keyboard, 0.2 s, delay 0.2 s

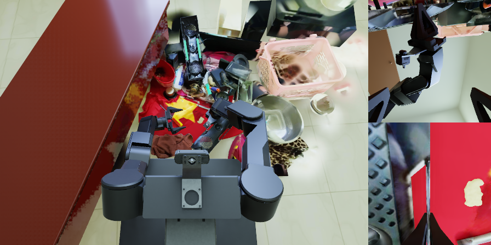R 174 1311 470, -11 98 -15, -76 1 65, 3. L -6 1215 460, 98 -6 17, -17 -4 98, 100. Camera 1368, 0 94 34, 100 0 0

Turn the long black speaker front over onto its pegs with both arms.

R> d2 f6 s1 i2 q1 l2 x3
